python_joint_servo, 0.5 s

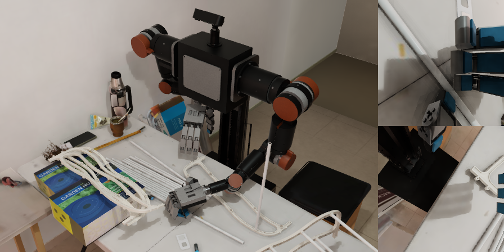R joints 81 -97 -17 87 -75 -80 -102, 48 -25 97, -24 -8 -97, -97 8 23, 141, tips -102 -34 149, -163 -200 127, -134 -218 125, -105 -236 123. L joints -81 -97 -86 78 -111 -28 -50, 467 205 14, 2 5 -100, 100 1 2, 0, tips -98 74 130, -83 89 116, -48 86 87, -23 101 76. Camera 1417 1106 1380, -62 -55 -56, -67 75 0
right.servo_j([1.421, -1.690, -0.298, 1.526, -1.307, -1.390, -1.785])
right.gripper.move(0.141)
right.move_thumb(-0.102, -0.034, 0.149)
right.move_index(-0.163, -0.200, 0.127)
right.move_middle(-0.134, -0.218, 0.125)
right.move_ring(-0.105, -0.236, 0.123)
left.servo_j([-1.406, -1.689, -1.504, 1.354, -1.937, -0.483, -0.875])
left.gripper.move(0.000)
left.move_thumb(-0.098, 0.074, 0.130)
left.move_index(-0.083, 0.089, 0.116)
left.move_middle(-0.048, 0.086, 0.087)
left.move_ring(-0.023, 0.101, 0.076)

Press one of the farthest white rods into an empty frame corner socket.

right.gripper.move(0.142)
right.move_index(-0.163, -0.200, 0.128)
right.move_ring(-0.104, -0.235, 0.124)
left.servo_j([-1.383, -1.661, -1.503, 1.408, -1.926, -0.463, -0.923])
left.move_middle(-0.048, 0.087, 0.088)
left.move_ring(-0.024, 0.101, 0.078)
